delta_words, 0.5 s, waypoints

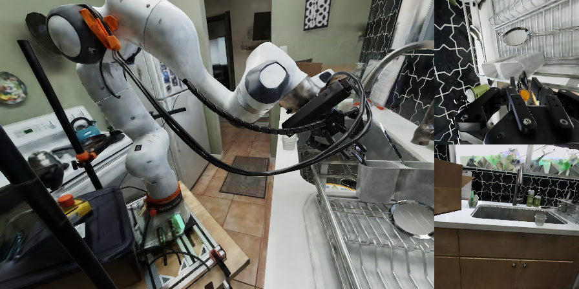R 311 243 378, 62 71 -33, -64 70 32, 33. Camera 410, -5 44 90, 99 13 0

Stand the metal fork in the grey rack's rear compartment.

R right 5 up 2 tipaway 1 cw 1 tipright 1
